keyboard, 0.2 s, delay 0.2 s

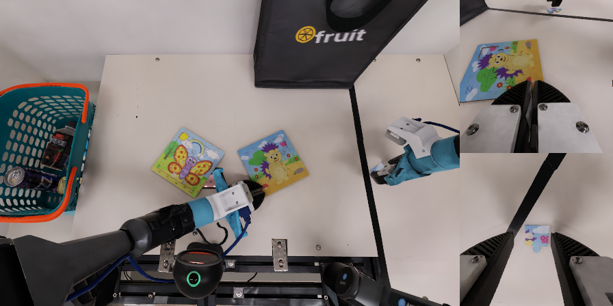R 400 551 115, -6 100 2, 84 4 53, 52. L 69 564 58, 81 50 31, 35 2 -94, 4. Camera 585, -1 96 28, 100 1 0

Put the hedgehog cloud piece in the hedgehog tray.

R> s1 L> x1
